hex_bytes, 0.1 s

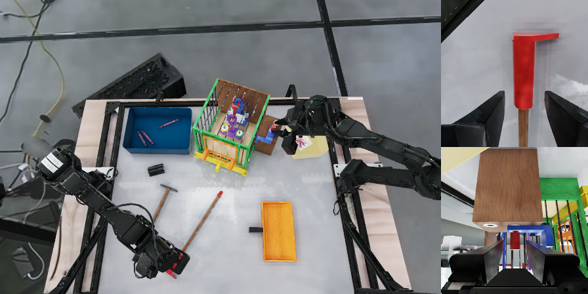R 186 865 451, -76 58 30, -37 0 -93, 34. L -168 966 30, 29 92 -26, -80 39 46, 33. Camera 1026, -1 92 40, 100 1 0

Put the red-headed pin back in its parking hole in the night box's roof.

7FE8008198127FA811FFF80080080080080080092E
